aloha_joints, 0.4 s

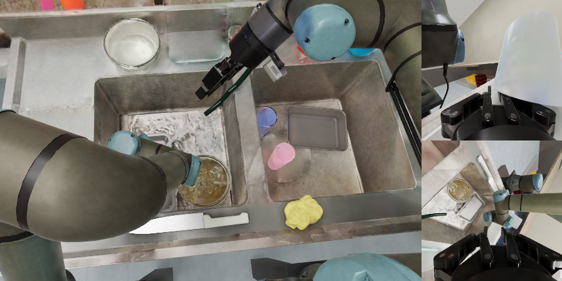R joints 86 -81 94 -79 -51 -54, 478 17 573, -27 65 -71, -56 49 66, 37. L joints 65 -57 126 -77 -66 12, 233 409 333, -64 76 -11, 77 62 -15, 20. Camera 163 59 1175, 31 -7 -95, -10 -99 4
[1.133, -0.988, 2.191, -1.335, -1.151, 0.216, 0.23, 1.498, -1.413, 1.635, -1.386, -0.897, -0.937, 0.42]

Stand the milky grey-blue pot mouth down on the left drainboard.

[1.117, -1.023, 2.182, -1.386, -1.175, 0.254, 0.23, 1.498, -1.413, 1.635, -1.386, -0.897, -0.937, 0.42]
